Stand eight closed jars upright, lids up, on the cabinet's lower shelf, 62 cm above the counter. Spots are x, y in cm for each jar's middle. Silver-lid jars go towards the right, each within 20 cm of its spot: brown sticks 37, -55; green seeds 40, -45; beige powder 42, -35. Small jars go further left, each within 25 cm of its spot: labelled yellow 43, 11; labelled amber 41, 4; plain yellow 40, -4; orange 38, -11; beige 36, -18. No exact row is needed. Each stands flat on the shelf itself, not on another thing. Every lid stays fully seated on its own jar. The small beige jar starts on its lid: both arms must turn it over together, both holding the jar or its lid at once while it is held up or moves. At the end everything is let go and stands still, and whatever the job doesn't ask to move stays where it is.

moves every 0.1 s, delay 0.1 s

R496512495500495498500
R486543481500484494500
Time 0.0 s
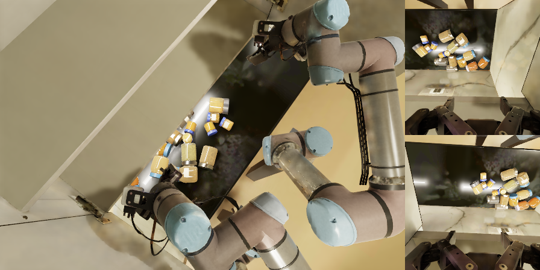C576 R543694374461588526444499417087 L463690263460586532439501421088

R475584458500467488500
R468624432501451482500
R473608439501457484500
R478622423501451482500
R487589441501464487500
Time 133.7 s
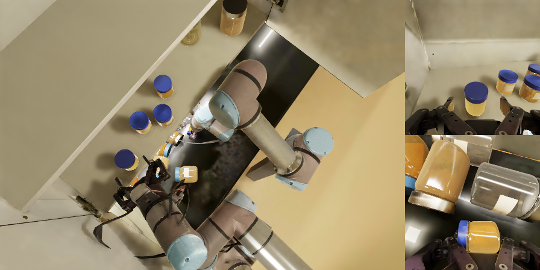C576 R488851345482598502531503595067 L449683274443550565575500566088

R501501500500500499520
R501500500500500499520
R501500500500500500520
R500500500500500500520
R500493500500500500520
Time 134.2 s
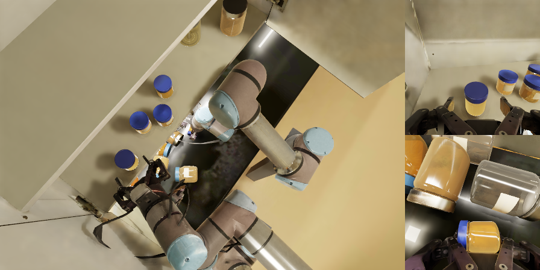C576 R489851345483598502531503595080 L449683274443550565575500566088

R502487500500500500507
R503482500
R504478500
R504476499
R504475499
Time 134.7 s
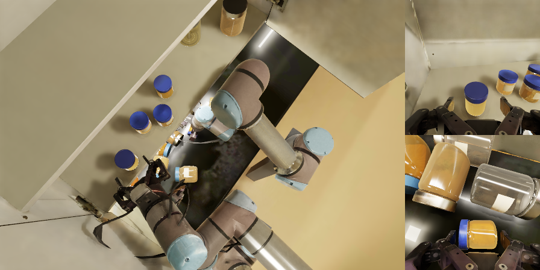C576 R489847345483599502531504595087 L449683274443550565575500566088

R504474499
R503479499
R502485500496522501500
R501490500493543501500
R501494500489564502500
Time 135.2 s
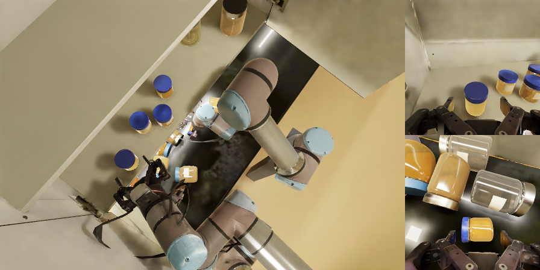C576 R490841345483598502544506590087 L449683274443550565575500566088

R500497500487577502500
R500498500485585502500
R500498500485588502500
R500499500484590502500
R500499500484592502500
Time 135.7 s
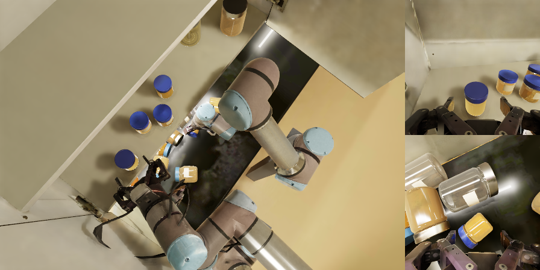C576 R491841345483598502592516535087 L449683274443550565575500566088

R499497499494574500480
R499496499504556497480
R498494499513538493480
R497493498519523490490
R497492498522514488486
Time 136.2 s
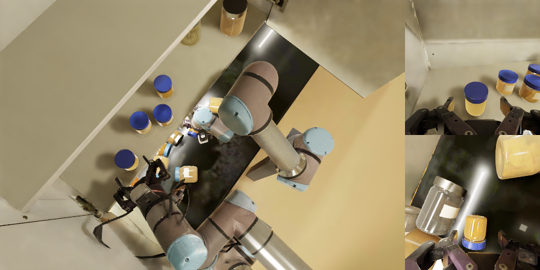C576 R491841345489599512596513475067 L449683274443550565575500566088

R497492498523509487500
R497493498518506490500
R498495499513504493500
R499497499508502496500
R499498499504501498500
